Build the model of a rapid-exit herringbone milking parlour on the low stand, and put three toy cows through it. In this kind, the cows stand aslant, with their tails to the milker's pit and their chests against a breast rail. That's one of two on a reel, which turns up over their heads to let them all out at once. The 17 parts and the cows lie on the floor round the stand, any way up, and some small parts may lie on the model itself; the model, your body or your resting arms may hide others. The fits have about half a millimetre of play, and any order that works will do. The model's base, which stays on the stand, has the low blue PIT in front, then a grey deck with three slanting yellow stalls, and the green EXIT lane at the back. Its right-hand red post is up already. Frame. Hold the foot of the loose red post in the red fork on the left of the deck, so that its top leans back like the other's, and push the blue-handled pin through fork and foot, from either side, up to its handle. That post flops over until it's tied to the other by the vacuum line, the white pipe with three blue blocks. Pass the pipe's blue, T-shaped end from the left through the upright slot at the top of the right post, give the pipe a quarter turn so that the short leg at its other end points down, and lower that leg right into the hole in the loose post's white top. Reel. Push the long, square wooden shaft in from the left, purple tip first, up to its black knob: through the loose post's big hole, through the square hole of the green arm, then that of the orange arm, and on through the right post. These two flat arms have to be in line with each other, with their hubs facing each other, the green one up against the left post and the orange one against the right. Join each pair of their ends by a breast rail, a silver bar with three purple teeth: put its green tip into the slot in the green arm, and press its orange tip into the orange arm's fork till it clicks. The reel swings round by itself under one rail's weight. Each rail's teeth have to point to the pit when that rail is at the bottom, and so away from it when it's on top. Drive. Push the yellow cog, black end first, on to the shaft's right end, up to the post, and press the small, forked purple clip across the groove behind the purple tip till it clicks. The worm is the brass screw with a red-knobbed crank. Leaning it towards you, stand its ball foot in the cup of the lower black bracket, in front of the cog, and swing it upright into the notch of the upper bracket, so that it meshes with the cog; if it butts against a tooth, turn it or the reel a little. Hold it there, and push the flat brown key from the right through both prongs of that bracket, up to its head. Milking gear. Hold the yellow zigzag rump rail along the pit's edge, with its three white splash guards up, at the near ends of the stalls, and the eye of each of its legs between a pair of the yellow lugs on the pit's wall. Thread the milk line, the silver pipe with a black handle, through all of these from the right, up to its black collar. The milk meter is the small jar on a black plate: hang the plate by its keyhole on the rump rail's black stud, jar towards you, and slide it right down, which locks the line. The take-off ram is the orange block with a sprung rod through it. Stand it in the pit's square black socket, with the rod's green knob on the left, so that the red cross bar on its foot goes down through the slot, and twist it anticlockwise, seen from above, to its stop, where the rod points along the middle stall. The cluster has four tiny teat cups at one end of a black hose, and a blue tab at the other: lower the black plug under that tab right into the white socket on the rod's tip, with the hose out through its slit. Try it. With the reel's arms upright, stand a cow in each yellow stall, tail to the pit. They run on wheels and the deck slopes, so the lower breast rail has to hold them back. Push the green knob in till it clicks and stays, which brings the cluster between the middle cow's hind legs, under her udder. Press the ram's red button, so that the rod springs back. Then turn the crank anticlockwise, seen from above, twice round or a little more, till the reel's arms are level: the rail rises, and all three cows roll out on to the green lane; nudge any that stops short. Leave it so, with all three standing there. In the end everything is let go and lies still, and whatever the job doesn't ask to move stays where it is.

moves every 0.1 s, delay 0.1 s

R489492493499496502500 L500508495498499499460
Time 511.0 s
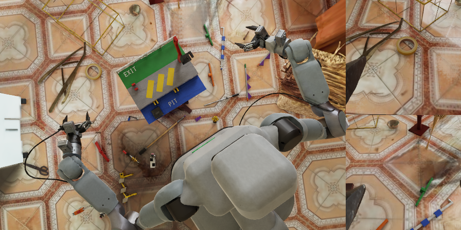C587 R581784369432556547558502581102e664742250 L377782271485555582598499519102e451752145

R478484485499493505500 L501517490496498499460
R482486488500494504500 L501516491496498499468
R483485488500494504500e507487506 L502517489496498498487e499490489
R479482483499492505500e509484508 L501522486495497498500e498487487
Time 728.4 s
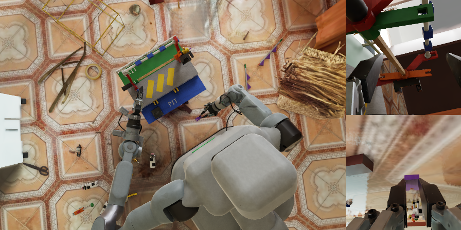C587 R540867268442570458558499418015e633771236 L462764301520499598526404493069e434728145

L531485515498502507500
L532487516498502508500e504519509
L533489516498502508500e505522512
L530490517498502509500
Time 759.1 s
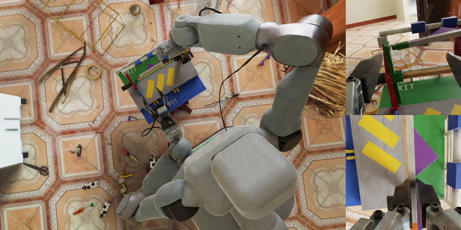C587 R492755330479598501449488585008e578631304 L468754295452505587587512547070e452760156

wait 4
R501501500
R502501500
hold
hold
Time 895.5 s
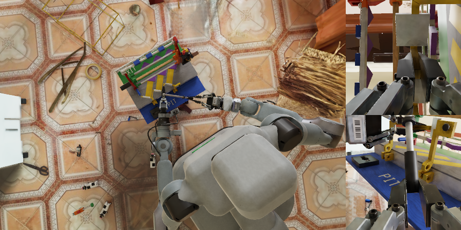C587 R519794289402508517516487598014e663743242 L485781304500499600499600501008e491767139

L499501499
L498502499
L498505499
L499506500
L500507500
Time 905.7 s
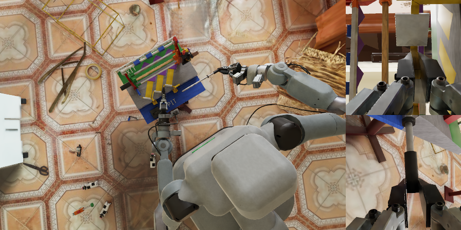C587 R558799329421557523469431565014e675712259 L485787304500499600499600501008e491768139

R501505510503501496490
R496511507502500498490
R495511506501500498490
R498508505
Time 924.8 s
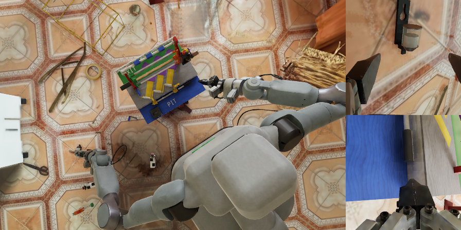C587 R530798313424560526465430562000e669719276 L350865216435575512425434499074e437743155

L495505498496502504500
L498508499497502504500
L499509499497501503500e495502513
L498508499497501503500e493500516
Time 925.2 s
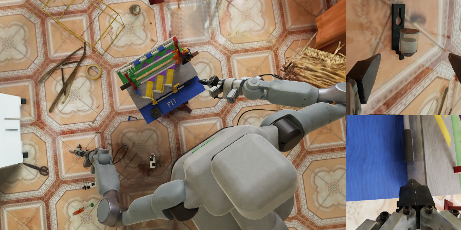C587 R530798313424560526465430562000e669719276 L349867215431572510428430504074e436744158

L496505501497502503500
L500505500
L501502501
hold
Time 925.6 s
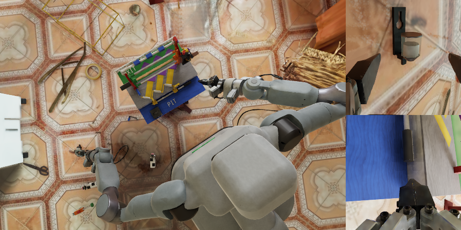C587 R530798313424560526465430562000e669719276 L347869215429570509430429507074e435744162

hold
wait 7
L494505501499501500487
L489510501499501500487
L491507500500500500490
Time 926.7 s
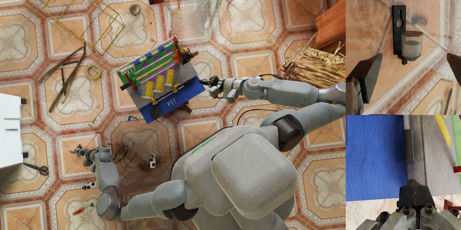C587 R530798313424560526465430562000e669719276 L347870216429570509430429508068e435745164

L492505498
L492506499e495499514
L493506500e494498515
L492503500499502501500
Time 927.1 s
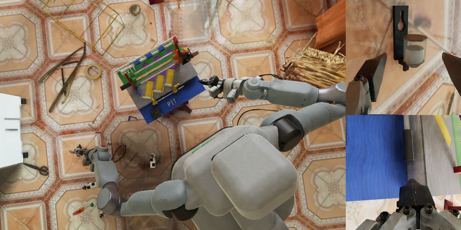C587 R530798313424560526465430562000e669719276 L344873216430570509430429507062e434747168

L495503500
L497504499
L495504501
L495505500
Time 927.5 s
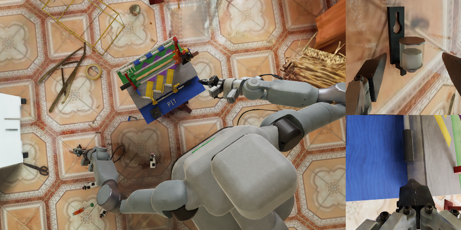C587 R530798313424560526465430562000e669719276 L341874216429570510431428509062e434747172

L497503500e498500509
L498501499e497497506
hold
hold
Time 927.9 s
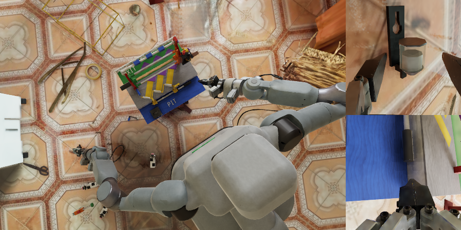C587 R530798313424560526465430562000e669719276 L340875217429570510431428509061e434748174

hold
hold
L500500499500500500460
L500500499500500500460
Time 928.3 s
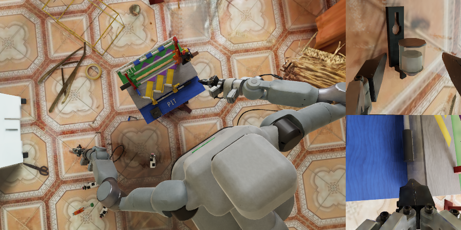C587 R530798313424560526465430562000e669719276 L340875217429570510431428509056e434748174

L500500499500500500460
L500500499500500500468
L500500499500500500475
L500500499500500500475
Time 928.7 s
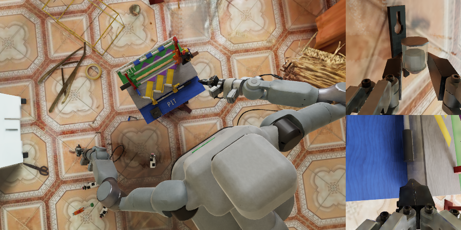C587 R530798313424560526465430562000e669719276 L340875217429570510431428509026e434748174

L500500499499500500475
hold
hold
hold
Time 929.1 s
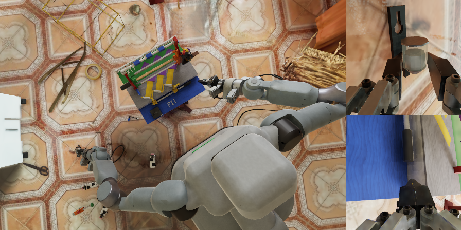C587 R530798313424560526465430562000e669719276 L340875216429570509431429509026e433747173

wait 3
R497496497497498503540 L500485501
R494491495493496505540 L499470501
R495491498494496504540 L497469503
R495491499495495505540 L505472507503500497490
R494489496493495506530 L511470507504500495490
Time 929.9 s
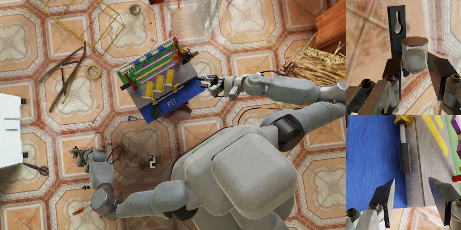C587 R528794310419557516466433566046e669717278 L340865216430570509430429509026e430739167

R495489497492495506518 L507463504505499495490
R496493499495496504506 L507477505504500496490
R496493501496497504500 L508478506503500495490
R493489496493495506500 L512472504504499493490
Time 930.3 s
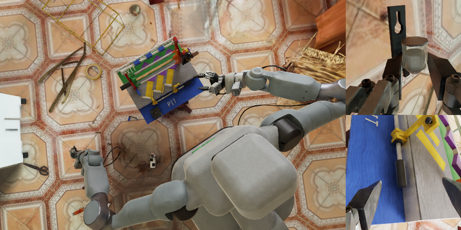C587 R526791309414552505466437570070e669717279 L343854216435575511425434506026e427728159

R493489496492494506500 L507461504505498494490
R496493500496497504500 L506476504504499496490
R497495500496498503500 L509477506504500495490
R495492495494496505500 L513472503504499493490
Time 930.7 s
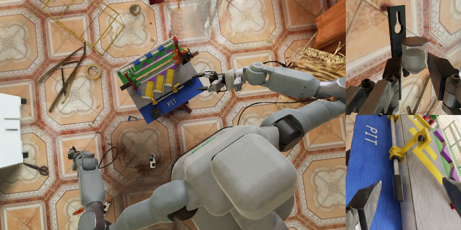C587 R524787307411545495466442574070e668718280 L347843217441579514420440501026e426717152

R494491497494496505500 L507462503505498494490
R496495499496498503500 L507476505504499495490
R498498501 L508477504504499495490
L513471502505498493490
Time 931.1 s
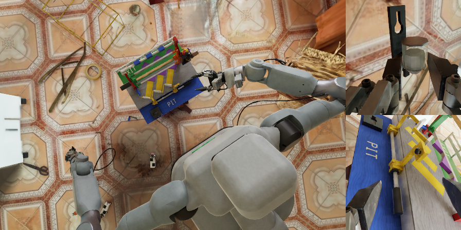C587 R522784306409540488466445576070e667721281 L350832217448584517415448496026e427708146

L510463502505497493490
L507476504503498496490
L509477505504498496490
L515472503505497493490
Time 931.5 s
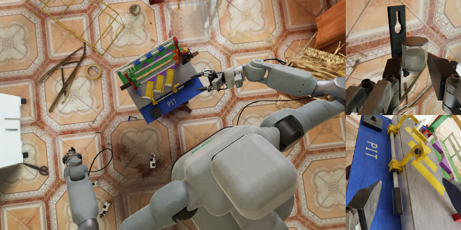C587 R522784306409540488466445576070e667721281 L355821217455587520411456490026e429699141

L511463502506497493490
L508476504504499495490
L510478503504498495490
L517473503505496492490
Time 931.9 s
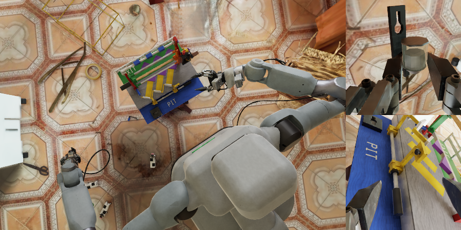C587 R522784306409540488466445576070e667721281 L360810218463590525407466484026e432691137

L515466502506495493490
L509478504504497496490
L514481503504497494490
L522476504506495491490
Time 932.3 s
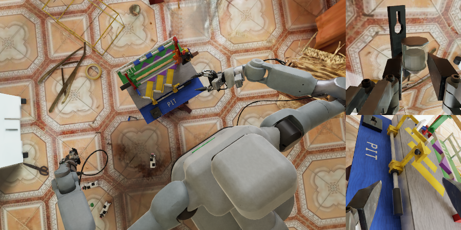C587 R522784306409540488466445576070e667721281 L366800218471591528406477476026e436685133

L518471502506494493490
L524477504506493492490e511477494
L529480505507491490490e511475496
L523487502504494493490
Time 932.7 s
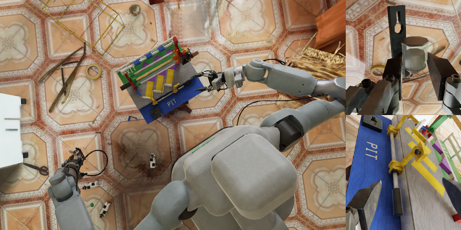C587 R522784306409540488466445576070e667721281 L376790220480592535407493464026e441678130

L525493502504493493490
L533497504505490491490
L526499502504493494490e507483500
L526505503503493494490e504483503
